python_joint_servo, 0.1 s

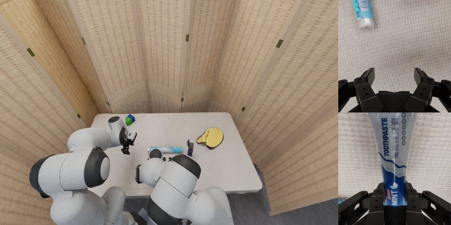R joints 89 25 -36 -145 51 179 136, 392 66 51, 33 7 -94, -11 99 4, 28. L joints 69 1 -66 -144 -7 141 65, 448 267 135, -5 -10 -99, -98 18 3, 69. Camera -84 -50 1098, 69 2 -73, 1 -100 -2
right.servo_j([1.547, 0.437, -0.628, -2.522, 0.889, 3.123, 2.366])
right.gripper.move(0.028)
left.servo_j([1.210, 0.015, -1.144, -2.516, -0.127, 2.459, 1.136])
left.gripper.move(0.069)

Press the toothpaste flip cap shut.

right.servo_j([1.461, 0.483, -0.542, -2.525, 0.917, 3.177, 2.337])
right.gripper.move(0.000)
left.servo_j([1.212, 0.023, -1.146, -2.516, -0.131, 2.467, 1.138])
